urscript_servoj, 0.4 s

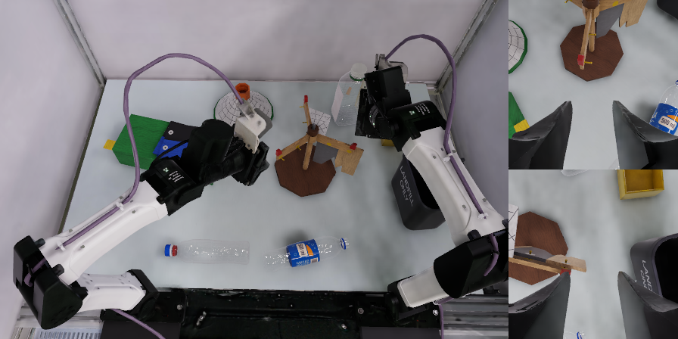R joints 19 86 89 -53 22 17, 364 -237 271, 70 -16 -70, -14 -99 8, 49. L joints -45 71 66 -21 0 0, 271 31 280, 63 -64 -43, -72 -70 0, 36. Camera -180 27 983, 51 2 -86, 2 -100 -1
servoj([0.3274, 1.4962, 1.5587, -0.9271, 0.3817, 0.2950]) # right
rq_move(118) # right
servoj([-0.7833, 1.2437, 1.1480, -0.3629, 0.0081, 0.0041]) # left
rq_move(153) # left

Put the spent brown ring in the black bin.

servoj([0.5030, 1.5320, 1.4969, -0.6660, 0.1471, 0.1383]) # right
rq_move(114) # right
rq_move(158) # left
